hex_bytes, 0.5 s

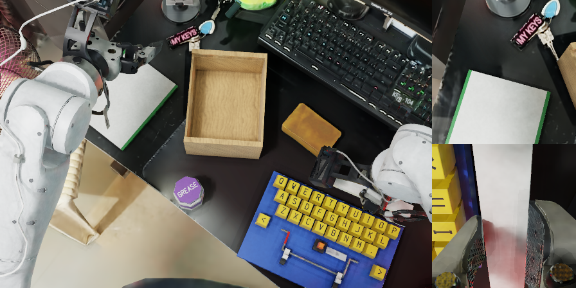R 291 1014 176, 0 100 0, 41 0 91, 24. L -152 807 409, 29 55 78, 94 0 -35, 120. Camera 1079, 0 97 26, 100 0 0

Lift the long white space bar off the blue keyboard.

7D58BA8F4800800800E5A800800800800800800000
